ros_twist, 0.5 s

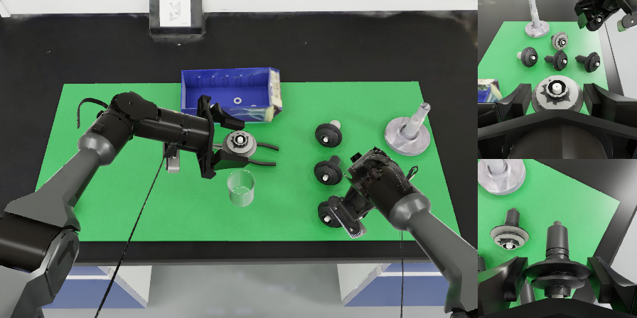R 334 -281 116, 24 -40 -88, -87 -49 -1, 65. L 413 4 185, 9 -84 -53, -100 -8 -4, 65. Camera -2 -5 849, 50 1 -87, 0 -100 -1

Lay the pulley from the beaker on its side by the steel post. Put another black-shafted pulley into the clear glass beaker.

right_twist: {linear: {x: 0.000, y: 0.001, z: -0.002}, angular: {x: 0.01, y: 0.00, z: 0.00}}
right_gripper: {position: 0.024}
left_twist: {linear: {x: -0.002, y: -0.001, z: -0.002}, angular: {x: 0.00, y: 0.00, z: -0.01}}
left_gripper: {position: 0.024}
